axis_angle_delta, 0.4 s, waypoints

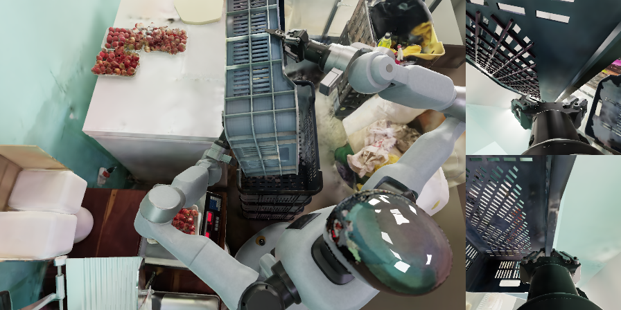R 537 -204 725, 95 28 -16, 12 16 98, 12. L 565 -155 374, 42 -86 28, -34 -44 -83, 102. Camera 108 225 1305, 31 -22 -93, -58 -81 0

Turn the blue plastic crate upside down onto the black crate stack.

right position: 0.1 0.0 -0.6; rotation: -0.19 0.94 0.28 1.0; gripper: 0.0
left position: -0.3 -0.4 1.1; rotation: -0.92 -0.15 -0.37 1.7
